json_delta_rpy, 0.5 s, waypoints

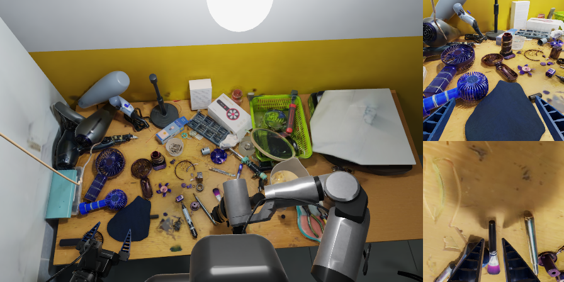R 304 -53 36, 13 5 -99, -35 94 0, 22. L 238 318 105, 93 -24 -28, -25 -97 0, 101. Camera 73 17 1111, 43 -2 -90, -3 -100 1

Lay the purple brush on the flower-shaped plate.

{"right": {"position": {"x": 2.3, "y": -0.2, "z": -22.4}, "rotation": {"roll": -0.1, "pitch": 0.1, "yaw": -0.2}}}
